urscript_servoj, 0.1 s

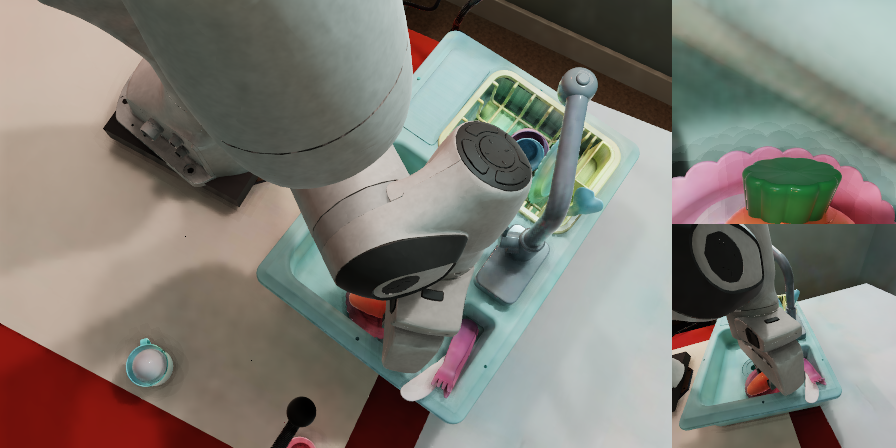R joints -65 12 40 -162 -79 154 75, 291 -109 77, -7 -31 -95, 37 -89 26, 37. Camera 300 -257 828, -14 25 -96, 87 49 0
servoj([-1.1292, 0.2067, 0.6980, -2.8212, -1.3871, 2.6891, 1.3171])
rq_move(133)

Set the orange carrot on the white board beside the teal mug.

rq_move(150)
